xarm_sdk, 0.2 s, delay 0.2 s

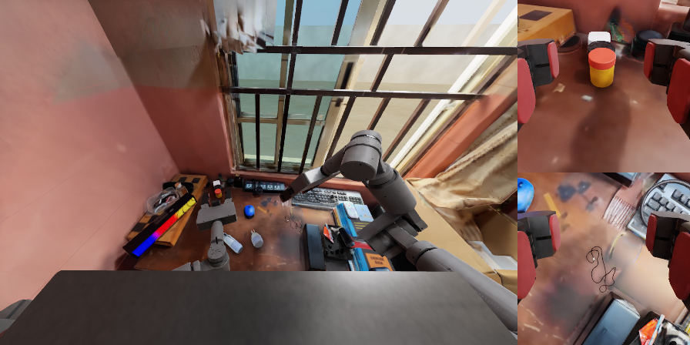R 608 -180 202, 38 17 -91, 43 -90 1, 106. L 710 261 79, 89 26 -38, 26 -96 -3, 106. Base. Head 0 43. Camera 134 -1 796, 73 0 -68, 0 -100 0
right.set_servo_cartesian([608.3, -179.6, 202.3, 179.3, -24.3, 25.6])
right.set_gripper_position(850)
left.set_servo_cartesian([709.9, 260.8, 79.0, -174.7, -67.7, 10.3])
left.set_gripper_position(850)
base.move(0.0, 0.0, 0.0)
head.move(0.0, 43.0)

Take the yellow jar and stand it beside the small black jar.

right.set_servo_cartesian([608.4, -179.5, 202.4, 179.3, -24.4, 25.7])
left.set_servo_cartesian([705.0, 259.8, 83.5, -174.7, -67.7, 10.4])
head.move(0.0, 42.9)
